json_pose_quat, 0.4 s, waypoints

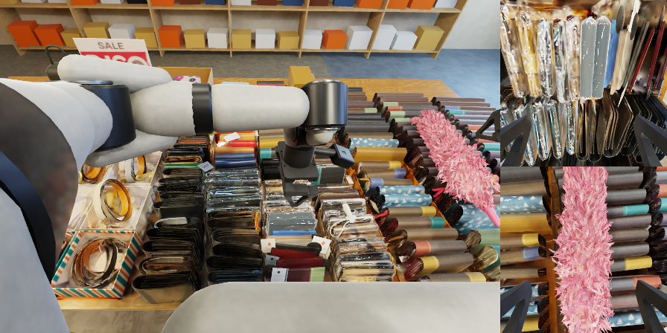R 504 -523 267, 58 -4 -82, -6 -100 0, 89. L 409 -37 193, 0 0 -100, -100 -6 0, 89. Base. Camera 64 62 625, 68 -1 -73, 0 -100 1
{"right": {"position": [0.504, -0.523, 0.267], "rotation": [0.009, 0.952, -0.031, 0.303], "gripper": 0.089}, "left": {"position": [0.409, -0.037, 0.193], "rotation": [0.002, -0.729, 0.685, -0.001], "gripper": 0.089}, "base": [0.000, 0.000, 0.000]}

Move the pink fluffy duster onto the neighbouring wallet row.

{"right": {"position": [0.556, -0.532, 0.175], "rotation": [0.006, 0.972, -0.033, 0.233]}, "left": {"position": [0.408, -0.037, 0.193], "rotation": [0.002, -0.729, 0.684, -0.002]}}
